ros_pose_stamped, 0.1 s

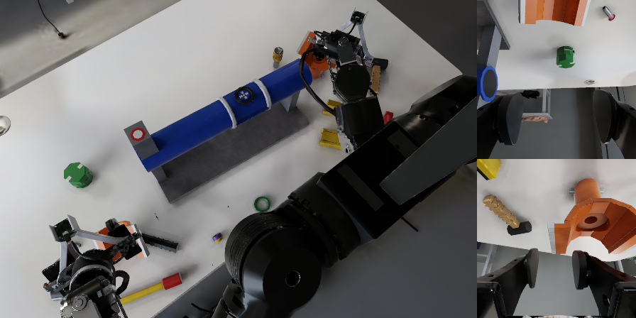R 325 -363 129, 31 -64 -70, 90 44 -1, 46. L 228 367 220, 70 -4 -71, 6 100 0, 71. Camera -6 206 852, 30 -21 -93, -58 -82 0
right_pose: {position: {x: 0.3246, y: -0.3635, z: 0.1287}, orientation: {x: 0.487, y: 0.784, z: -0.208, w: 0.324}}
right_gripper: {position: 0.0457}
left_pose: {position: {x: 0.2277, y: 0.3674, z: 0.2200}, orientation: {x: 0.027, y: 0.924, z: -0.012, w: 0.382}}
left_gripper: {position: 0.0708}

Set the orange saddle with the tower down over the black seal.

right_pose: {position: {x: 0.3314, y: -0.3681, z: 0.1180}, orientation: {x: 0.489, y: 0.784, z: -0.202, w: 0.323}}
right_gripper: {position: 0.0450}
left_pose: {position: {x: 0.2277, y: 0.3675, z: 0.2201}, orientation: {x: 0.027, y: 0.924, z: -0.011, w: 0.382}}
left_gripper: {position: 0.0702}
